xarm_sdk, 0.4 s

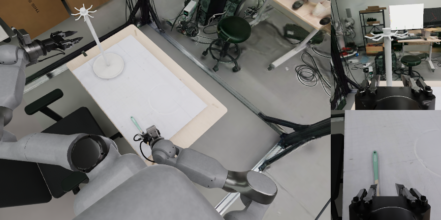R 199 285 51, 10 61 -79, 98 -19 -2, 39. L 224 808 337, 95 10 -30, 9 -99 -6, 48. Camera 97 13 997, 26 29 -92, 75 -66 0
right.set_servo_cartesian([199.3, 285.3, 51.2, -178.3, -38.2, 78.3])
right.set_gripper_position(382)
left.set_servo_cartesian([224.0, 808.3, 337.0, -169.2, -72.2, -5.1])
left.set_gripper_position(460)

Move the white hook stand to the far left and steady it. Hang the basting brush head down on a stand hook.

right.set_servo_cartesian([182.8, 286.0, 46.5, -179.2, -37.5, 82.6])
right.set_gripper_position(379)
left.set_servo_cartesian([229.8, 828.7, 354.4, -175.9, -74.1, 6.2])
left.set_gripper_position(464)
